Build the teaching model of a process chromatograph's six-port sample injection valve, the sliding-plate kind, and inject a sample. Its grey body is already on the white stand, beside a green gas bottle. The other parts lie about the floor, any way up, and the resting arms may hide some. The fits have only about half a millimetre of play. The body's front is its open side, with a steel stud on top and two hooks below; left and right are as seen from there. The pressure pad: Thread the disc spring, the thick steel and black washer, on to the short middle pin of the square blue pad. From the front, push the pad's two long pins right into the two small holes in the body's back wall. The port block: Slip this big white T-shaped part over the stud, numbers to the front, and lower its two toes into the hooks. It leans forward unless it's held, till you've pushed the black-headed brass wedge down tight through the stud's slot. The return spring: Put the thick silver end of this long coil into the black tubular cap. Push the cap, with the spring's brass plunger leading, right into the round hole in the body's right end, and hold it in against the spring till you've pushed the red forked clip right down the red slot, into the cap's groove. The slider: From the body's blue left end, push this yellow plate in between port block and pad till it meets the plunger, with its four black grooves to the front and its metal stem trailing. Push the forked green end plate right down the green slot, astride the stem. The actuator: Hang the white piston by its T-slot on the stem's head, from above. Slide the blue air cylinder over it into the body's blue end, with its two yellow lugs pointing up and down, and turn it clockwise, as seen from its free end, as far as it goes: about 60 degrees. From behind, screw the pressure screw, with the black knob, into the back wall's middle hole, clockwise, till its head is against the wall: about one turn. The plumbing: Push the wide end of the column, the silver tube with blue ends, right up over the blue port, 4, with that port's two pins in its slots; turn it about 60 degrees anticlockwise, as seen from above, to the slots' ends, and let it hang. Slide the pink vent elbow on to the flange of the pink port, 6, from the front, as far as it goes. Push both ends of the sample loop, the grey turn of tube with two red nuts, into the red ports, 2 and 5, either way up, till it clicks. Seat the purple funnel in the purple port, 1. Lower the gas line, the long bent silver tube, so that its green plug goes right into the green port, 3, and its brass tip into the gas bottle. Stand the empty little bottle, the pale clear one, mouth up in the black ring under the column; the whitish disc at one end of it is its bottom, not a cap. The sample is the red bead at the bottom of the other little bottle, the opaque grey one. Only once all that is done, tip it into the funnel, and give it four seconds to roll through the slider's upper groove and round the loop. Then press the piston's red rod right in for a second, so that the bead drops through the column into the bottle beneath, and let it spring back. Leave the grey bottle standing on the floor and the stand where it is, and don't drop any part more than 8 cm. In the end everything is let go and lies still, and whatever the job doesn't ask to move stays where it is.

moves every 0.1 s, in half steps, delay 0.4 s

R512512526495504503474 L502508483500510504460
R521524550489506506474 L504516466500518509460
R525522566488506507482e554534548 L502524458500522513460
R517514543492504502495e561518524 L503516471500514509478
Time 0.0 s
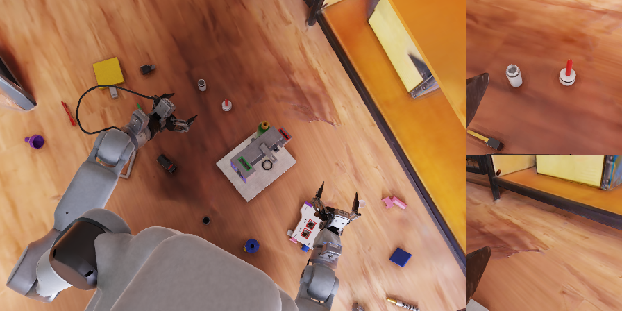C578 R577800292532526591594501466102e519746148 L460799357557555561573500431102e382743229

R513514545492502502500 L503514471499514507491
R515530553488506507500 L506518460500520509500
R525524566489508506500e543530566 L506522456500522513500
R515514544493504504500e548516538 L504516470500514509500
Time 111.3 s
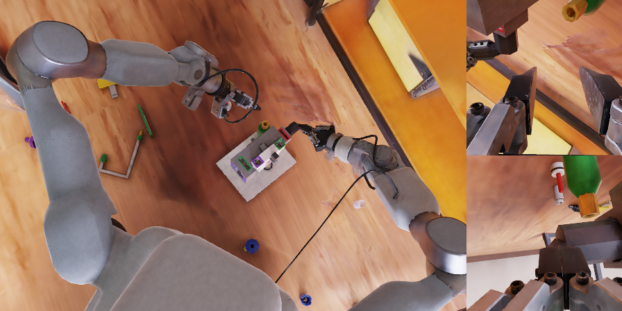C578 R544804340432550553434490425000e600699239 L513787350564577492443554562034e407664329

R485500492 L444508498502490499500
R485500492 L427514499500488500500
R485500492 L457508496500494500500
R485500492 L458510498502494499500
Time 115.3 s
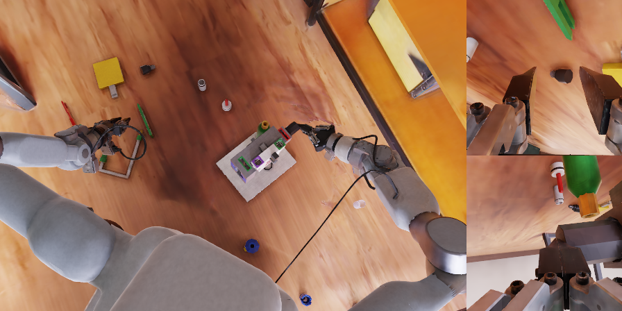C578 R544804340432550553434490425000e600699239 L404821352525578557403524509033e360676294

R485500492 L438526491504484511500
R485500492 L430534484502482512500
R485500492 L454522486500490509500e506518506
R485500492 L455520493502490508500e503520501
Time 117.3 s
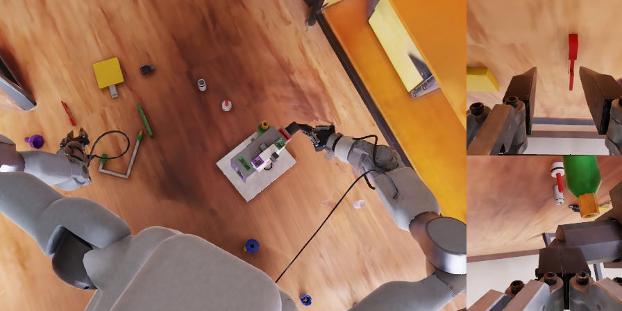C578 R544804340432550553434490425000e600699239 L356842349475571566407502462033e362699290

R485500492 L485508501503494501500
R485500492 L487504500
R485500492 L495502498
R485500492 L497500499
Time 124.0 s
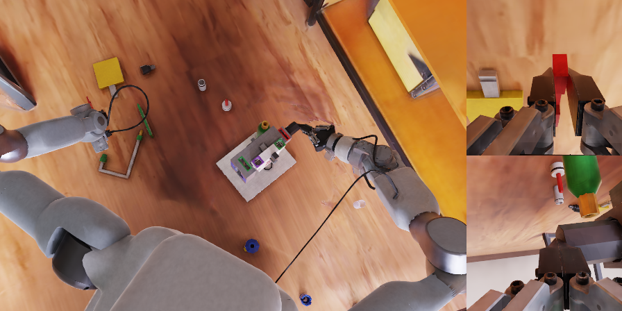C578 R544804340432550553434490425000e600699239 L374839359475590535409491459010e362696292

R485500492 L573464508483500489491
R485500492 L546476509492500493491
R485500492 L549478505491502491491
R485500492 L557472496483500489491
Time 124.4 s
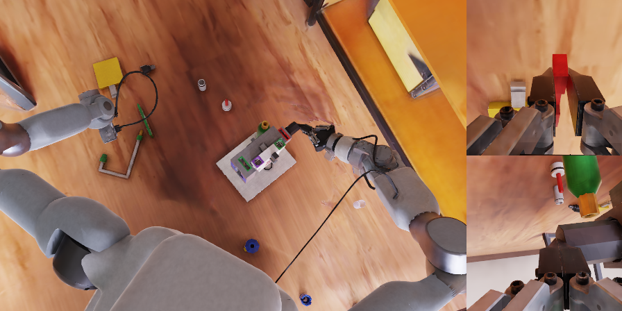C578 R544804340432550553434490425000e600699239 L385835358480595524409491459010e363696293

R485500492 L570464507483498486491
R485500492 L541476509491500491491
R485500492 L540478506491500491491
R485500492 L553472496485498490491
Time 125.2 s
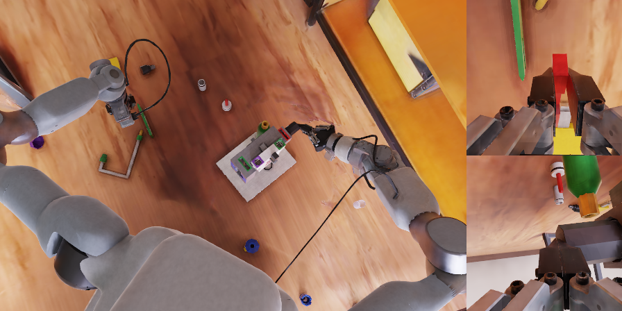C578 R544804340432550553434490425000e600699239 L406825357493600503408495460010e366698296

R485500492 L569466501485498485491
R485500492 L541478505493498490491
R485500492 L539480501491498491491
R485500492 L553474494484498488491
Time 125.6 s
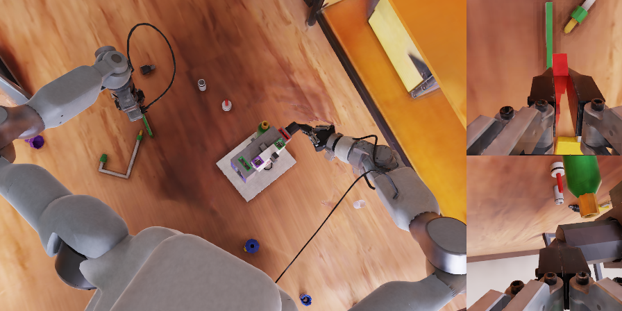C578 R544804340432550553434490425000e600699239 L417820356501600492408498460010e368700299

R485500492 L570470498485498485491
R485500492 L539482504493498492491
R485500492 L539482501493498490491
R485500492 L555476493487496489491
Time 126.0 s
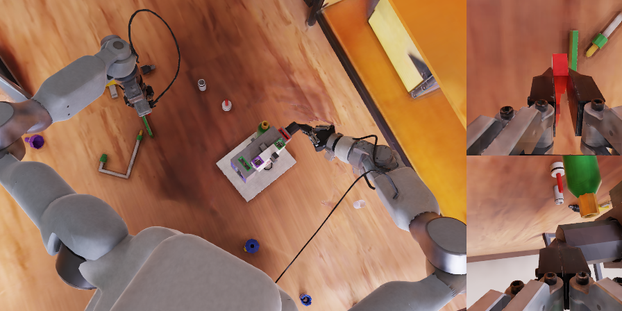C578 R544804340432550553434490425000e600699239 L427815355509598483409501459010e371703301

R485500492 L570472494488496486491
R485500492 L541482500493498490491
R485500492 L538482500493498492491e515492519
R485500492 L554476495490496490491e520490523
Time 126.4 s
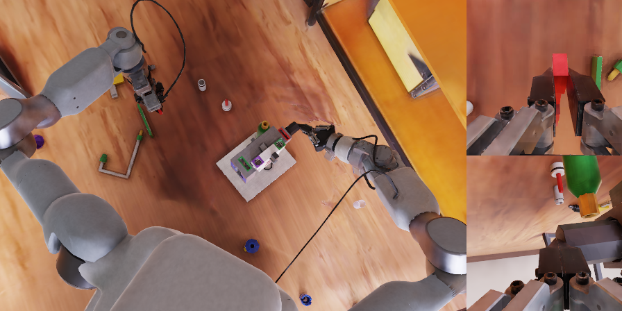C578 R544804340432550553434490425000e600699239 L438810353517595475410505457010e375705304

R485500492 L567474493489496488491
R485500492 L538486498493496495491
R485500492 L538484498494496494491
R485500492 L553476496493496490491
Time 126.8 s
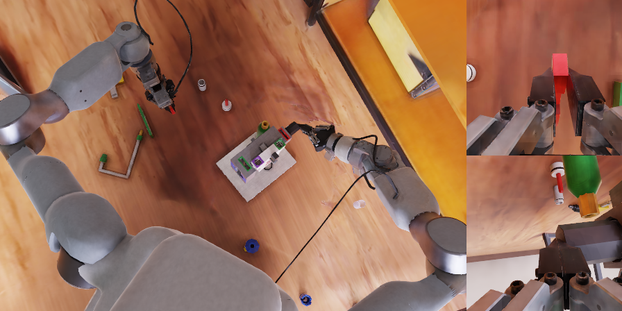C578 R544804340432550553434490425000e600699239 L449806352526591468412509454010e379707307

R485500492 L570470494492496489491e524492523
R485500492 L543482499494496494491e515484519
R485500492 L535484501495498496491
R485500492 L553476496494496494491
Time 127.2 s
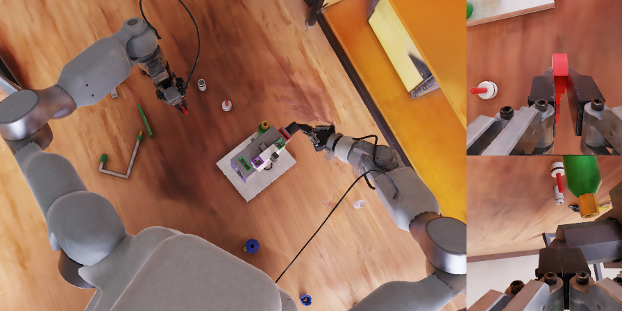C578 R544804340432550553434490425000e600699239 L459802350532587464414511451010e383707310

R485500492 L568468495493494490491
R485500492 L542478498496498493491
R485500492 L538480500497498495491e514484517
R485500492 L554472498494496494491e520482521
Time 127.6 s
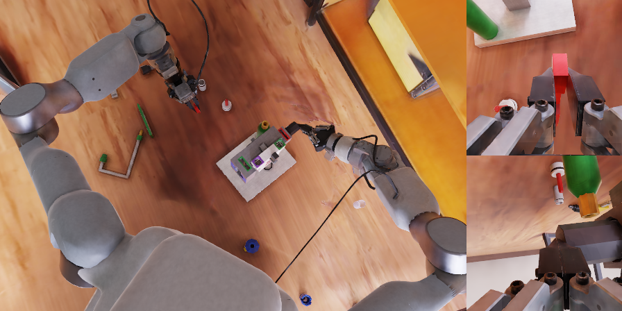C578 R544804340432550553434490425000e600699239 L470797349538584460416514448010e386706313

R485500492 L564466500494496494491
R485500492 L540480499
R485500492 L538480498497498495491
R485500492 L553470496494496494491
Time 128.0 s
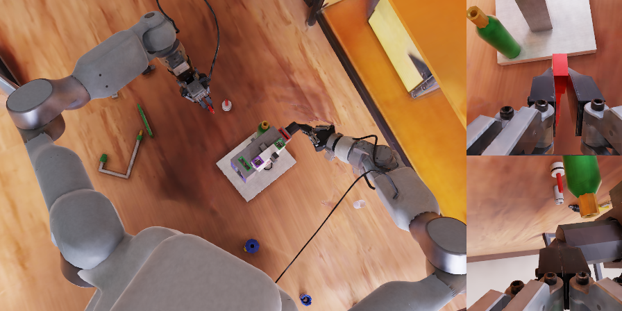C578 R544804340432550553434490425000e600699239 L481792348544580458418516445010e390706316

R485500492 L569462497493496492491e528488521
R485500492 L541476500497498495491e517480518
R485500492 L534482500497498499491
R485500492 L549474494494496497491
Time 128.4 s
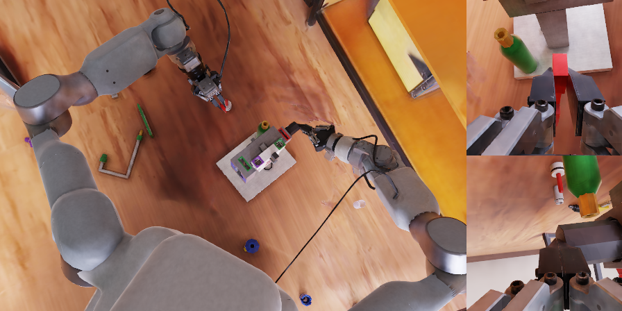C578 R544804340432550553434490425000e600699239 L491787347547577457420517442010e393706318

R485500492 L568464490493498492491
R485500492 L541478496
R485500492 L540480494495498498491
R485500492 L553476489492498498491e533488519
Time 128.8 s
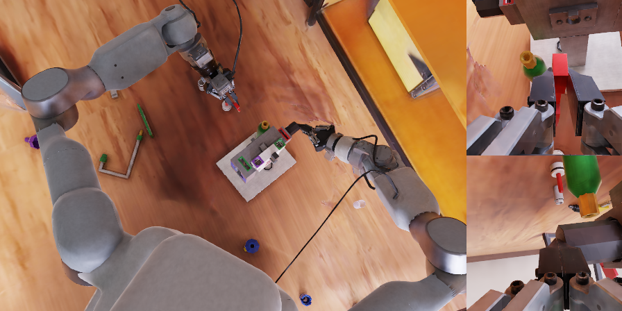C578 R544804340432550553434490425000e600699239 L501782347551573455422517439010e398704321

R485500492 L570468482490500494491e543488520
R485500492 L537484493
R485500492 L534492486492500502491
R485500492 L547490474488500502491
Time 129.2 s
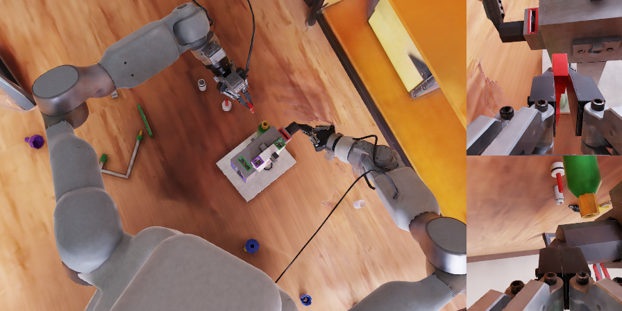C578 R544804340432550553434490425000e600699239 L511777344554569452424517437010e403705323

R485500492 L561486465486502499491
R485500492 L537492480491502500491
R485500492 L525500484492502502491e529488512
R485500492 L523502480490500503491e529486512
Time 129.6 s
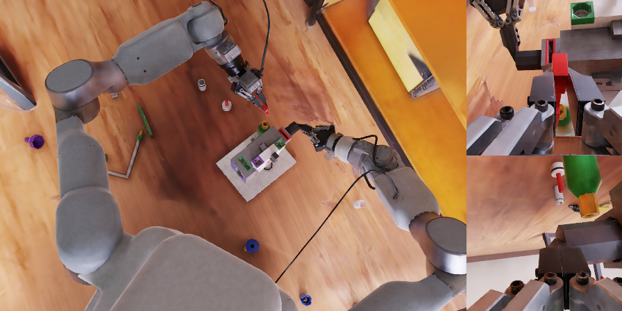C578 R544804340432550553434490425000e600699239 L521773341555565448424513436010e410704326

R485500492 L521506480490502503491
R485500492 L516504484492502502491
R485500492 L517504489495500503491
R485500492 L512504489495500503491
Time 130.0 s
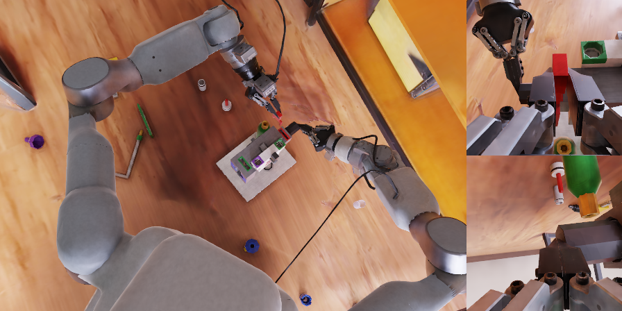C578 R544804340432550553434490425000e600699239 L530771335554561442423508436010e417704328

R485500492 L509502488494502501491e515486508
R485500492 L509504491e514482508
R485500492 L509506495499500503491
R485500492 L510502493496500502491
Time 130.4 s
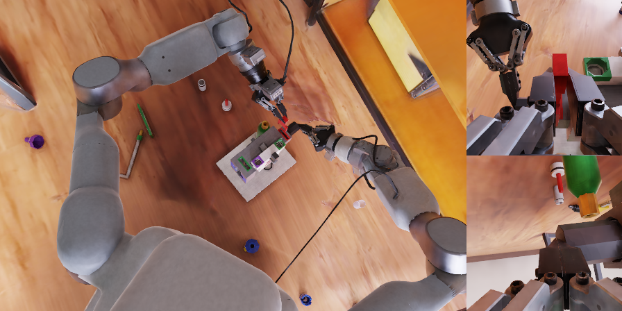C578 R544804340432550553434490425000e600699239 L534772332553559439423504437010e422704329

R485500492 L506500494
R485500492
R485500492
R485500492
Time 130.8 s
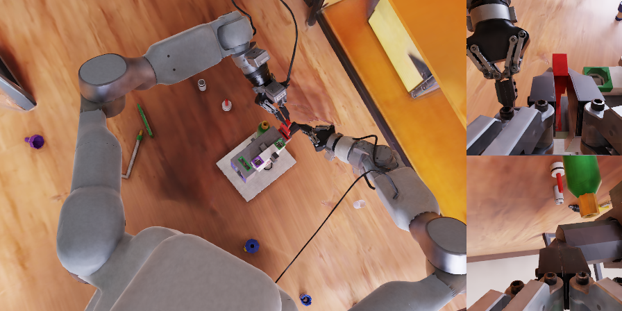C578 R544804340432550553434490425000e600699239 L535772330552557436422501437010e425703329

R485500492
R485500492
R485500492
R485500492
R485500492
R485500492
R485500492
R485500492
R485500492
R485500492 L500506500
R485500492 L500514500502500499491
R485500492 L499512498
R485500492 L499512498
R485500492 L499512498501500497491
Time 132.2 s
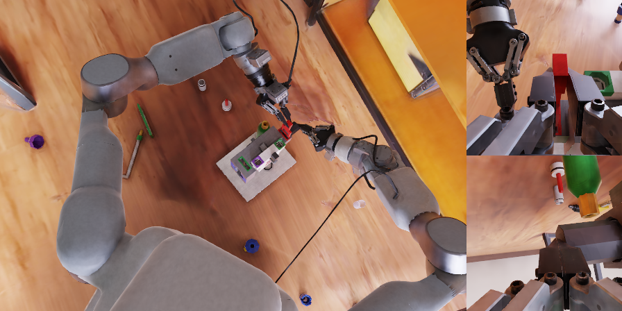C578 R544804340432550553434490425000e600699239 L536772329552557436422500437010e425703329

R485500492 L499512498e500486504
R485500492 L499510498e501482506
R485500492 L497508504
R485500492 L502506504
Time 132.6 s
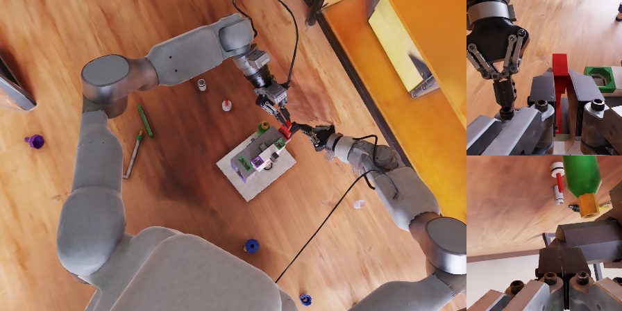C578 R544804340432550553434490425000e600699239 L536774329552557436422501437010e425703329

R485500492 L503506501
R485500492 L502506499
R485500492 L500506500
R485500492 Le502490504
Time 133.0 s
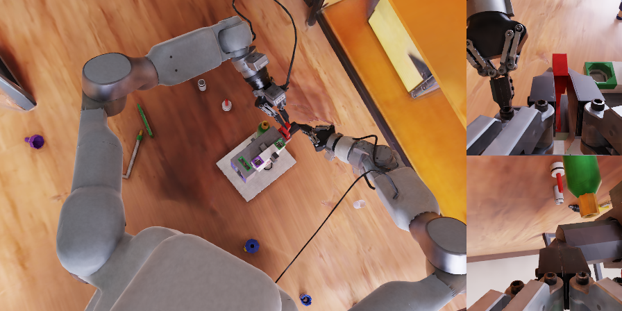C578 R544804340432550553434490425000e600699239 L535776329552557436422501437010e426702330

R485500492 Le502490504
R485500492
R485500492
R485500492
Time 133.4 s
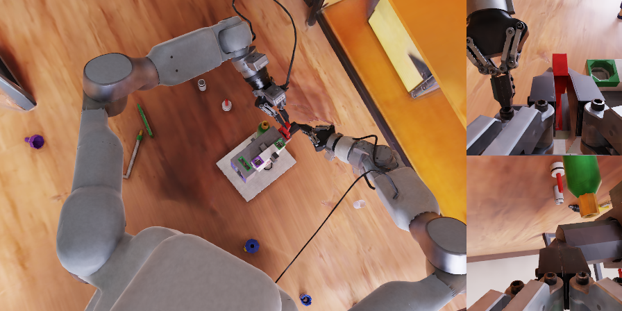C578 R544804340432550553434490425000e600699239 L535777329553556436422501437010e426702330

R485500492
R485500492
R485500492
R485500492
R485500492
R485500492
R485500492
R485500492 L500504500
R485500492 L502510499
R485500492 L500514500
R485500492 L500514500
R485500492 L500516500499498498491
R485500492 L501516502
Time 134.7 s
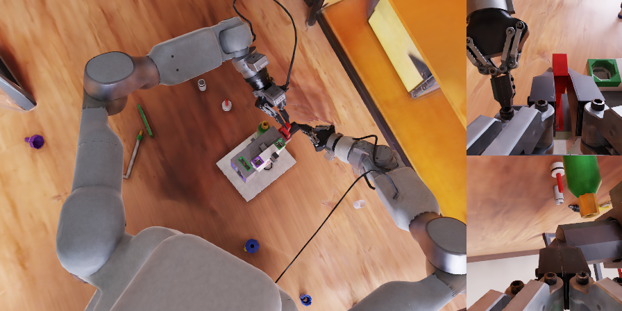C578 R544804340432550553434490425000e600699239 L536777329553556436422502437010e427701330

R485500492 L501516502e513496502
R485500492 L502514499e514494504
R485500492 L500516500
R485500492 L501514502
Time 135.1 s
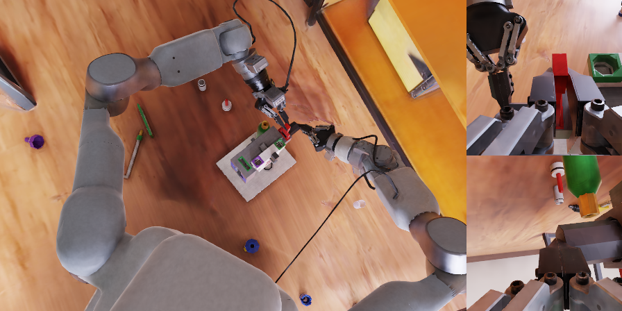C578 R544804340432550553434490425000e600699239 L536780329553556436422502437010e428702330

R485500492 L501510502
R485500492 L503510501
R485500492 L503512501
R485500492 L503512501
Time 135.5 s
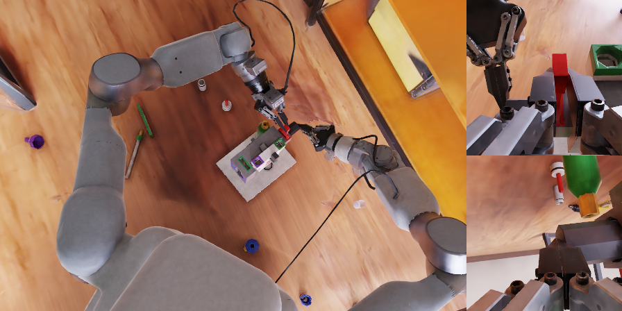C578 R544804340432550553434490425000e600699239 L536783329553556436422502437010e429702330

R485500492 L501508502
R485500492 L501506502e511492503
R485500492 L503506501e511492503
R485500492 L502506499
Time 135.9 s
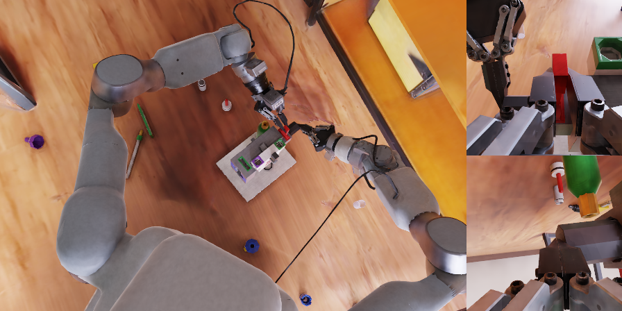C578 R544804340432550553434490425000e600699239 L536785329553556436422502437010e430703330

R485500492 L503504501
R485500492
R485500492
R485500492
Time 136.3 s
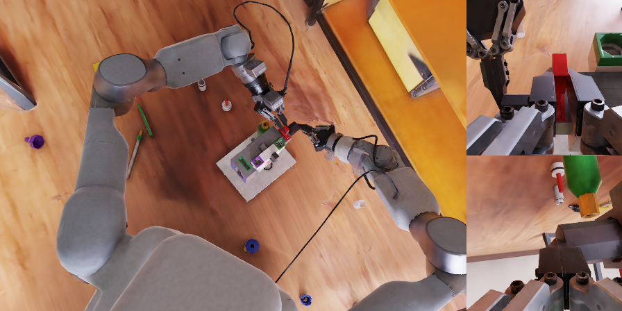C578 R544804340432550553434490425000e600699239 L536786329553556436422502437010e431702330

R485500492
R485500492
R485500492
R485500492
R485500492
R485500492
R485500492
R485500492
R485500492 L501504502
R485500492 L501506502
R485500492 L503506501
R485500492 L503506501
R485500492 L501506502
R485500492 L501506502
R485500492 L501506502
R485500492 L501506502
R485500492 L500506500
R485500492 L500506500
R485500492 L501506502
R485500492 L501506502
R485500492 L500506500
R485500492 L500506500
R485500492 L501506502
R489500497 L500504500500500500514
R494500501 L500502500500500500510
R497500504 L500502500498500501508
R501500506
R505500509
R508500511
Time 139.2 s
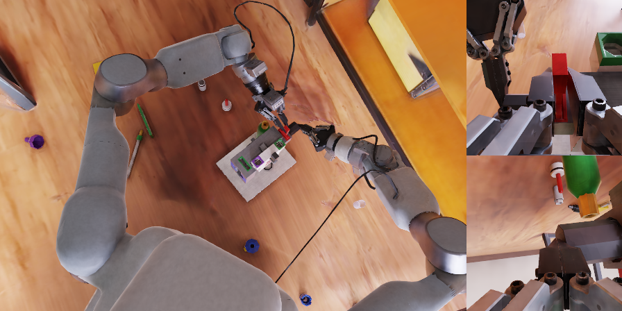C578 R544804340431550553435489425000e600700239 L536786329553556436422503437015e432702330

R512498514 L498502496
R511496512 Le500490504
R510496510 Le500488504
R507496508
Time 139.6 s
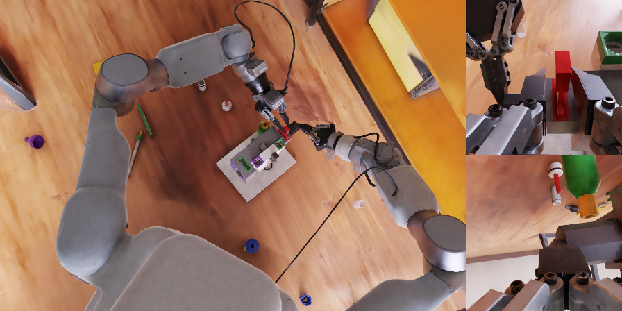C578 R545805341430549551436488424000e599700240 L536786329553556436422502437019e432702330

R507496508
R507496508
R507496508
R507496508
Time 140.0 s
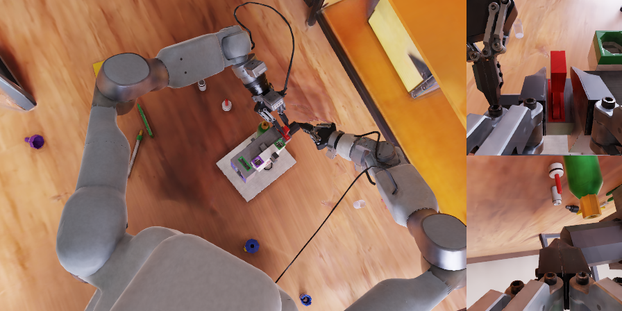C578 R545805341430549551436488424000e599701241 L536787329553555435422501438019e432702330

R505496509
R503496505
R502498504
R504498503
R505498504
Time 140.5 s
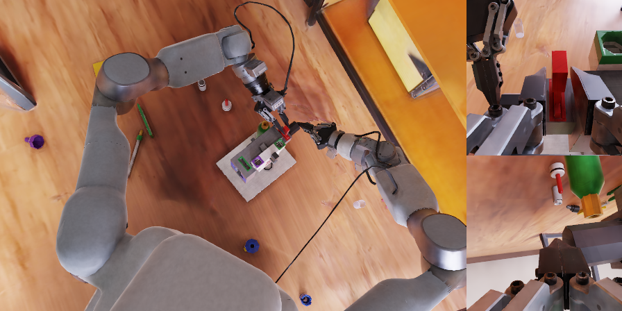C578 R546805342430549552436488424000e599701241 L536787329553555436422502438019e433701330

R505498504
R504498503
R504498503
R505498504
R505498504
R504498503
R504498503
R512494498 L493492508
R519488492 L486484517
R533480485 L463476529505500497500
R539476476 L447470536508500493500
R539476476 L443470533506500494500
R522486486 L440486515512504493524
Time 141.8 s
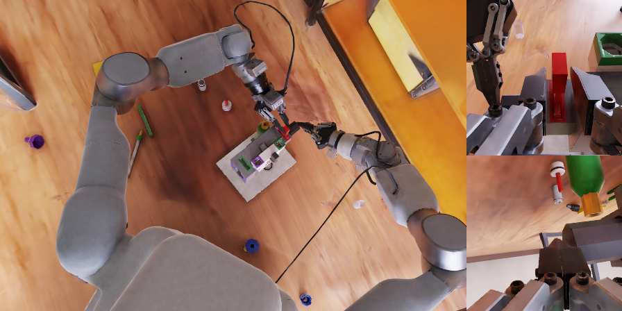C578 R546804341430549552436488424000e599700240 L535786329553555435422502438019e432701331

R507494496 L433500502520506491524
L426504495520506491517
R504500500 L455500488511506494500
R504500500 L456508494512506498500
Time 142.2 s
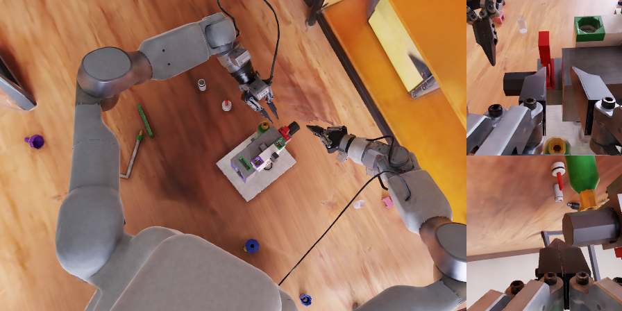C578 R552800338430549552436489424000e603697236 L525781336555557438422508438023e423697331

L444520501521508500500
L426524506523506501500e432500476
L458512498513504500500e455510481
Re501510493 L463512500510504501500
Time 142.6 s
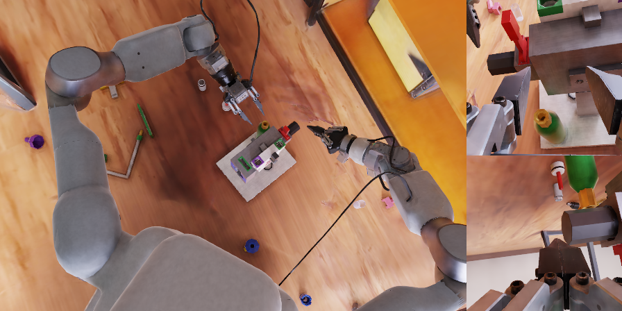C578 R553799337430549552436489424000e603696236 L513782337556561444420520443043e409693329

Re501510493 L449526507519508506500
L434532513523508508500
L438530511521510509500
L439530510521510509500e463504479
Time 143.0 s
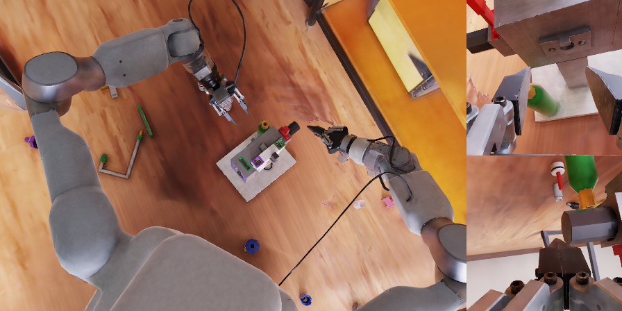C578 R553799337430549552436489424000e603697235 L502786338553569450418526449043e399692325

L439532513521508509500e463508477
L441532509519506510500
L441532509519506510500
L439534508521508509500
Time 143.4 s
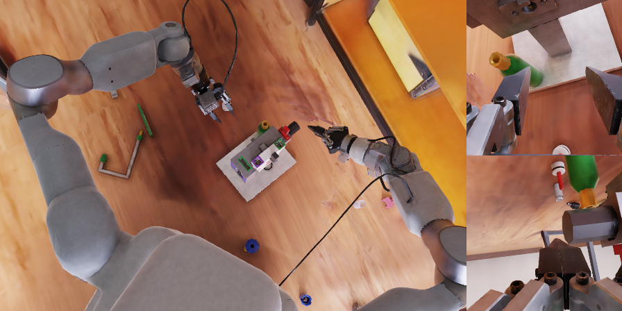C578 R553799337430549552436489424000e603697234 L490792341545579459413529459043e393690323

L458522502511504508500
L461522499510504506500
L447530508518506508500
L431538508520506512500
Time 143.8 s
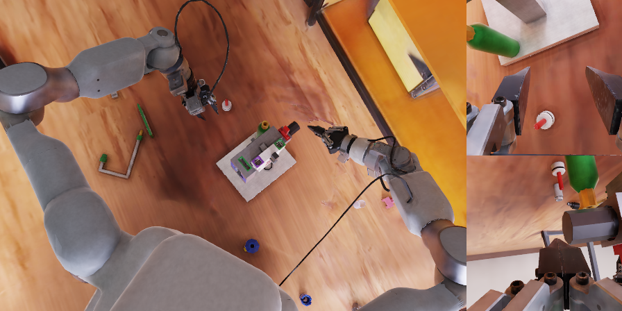C578 R553799337430549552436489424000e603697234 L477799345538588470409528468043e386690319

L461524499511504508500
L461524499511504508500
Re499510494 L447532508519504510500
Re499510494 L433540507520504512500
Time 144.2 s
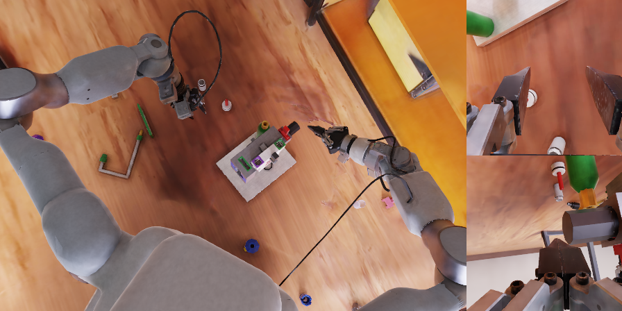C578 R553799337430549552436489424000e603697234 L467805348532593480407526475043e381689315

L462526498510504506500e481506481
L463526500513502507500e481508481
L449534512521502509500
L441538505519502510500
